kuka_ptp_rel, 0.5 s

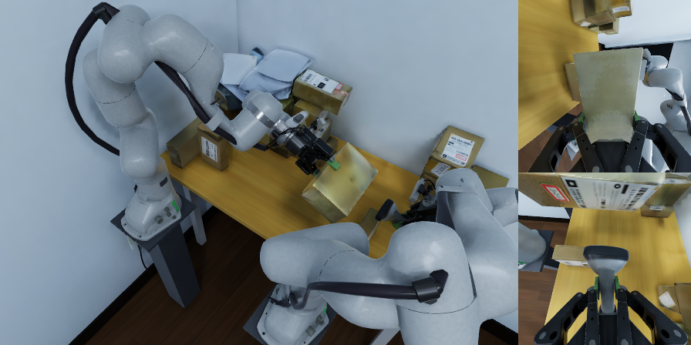R joints 50 -45 -88 -144 -14 118 -115, 347 -427 169, -1 62 -78, 99 9 5, 32. L joints -41 -6 -7 -144 -112 138 48, 301 -192 274, 0 -91 -41, 0 -41 91, 81. Camera -408 -445 1113, 52 39 -76, 60 -80 0

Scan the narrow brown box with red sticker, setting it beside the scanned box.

R: PTP_REL {A1 0.02, A2 0.21, A3 0.01, A4 0.00, A5 0.20, A6 0.04, A7 -0.12}
R: GRIP(0.2)
L: PTP_REL {A1 -2.25, A2 1.40, A3 -4.77, A4 4.49, A5 21.21, A6 14.84, A7 -23.35}
L: GRIP(40.3)
